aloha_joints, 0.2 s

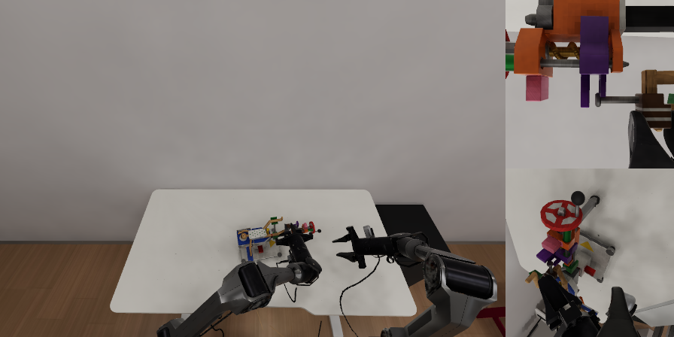R joints -16 100 -41 66 52 -5, 302 -231 177, 25 65 -71, -81 -25 -52, 42. L joints -64 140 -93 83 65 52, 392 -55 165, 90 17 -39, -18 98 2, 18. Camera -49 76 1019, 67 2 -75, 1 -100 -2
[-1.117, 2.440, -1.615, 1.454, 1.133, 0.912, 0.18, -0.285, 1.739, -0.707, 1.145, 0.903, -0.093, 0.43]

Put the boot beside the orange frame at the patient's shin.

[-1.113, 2.461, -1.627, 1.461, 1.125, 0.893, 0.13, -0.285, 1.739, -0.707, 1.145, 0.903, -0.093, 0.43]
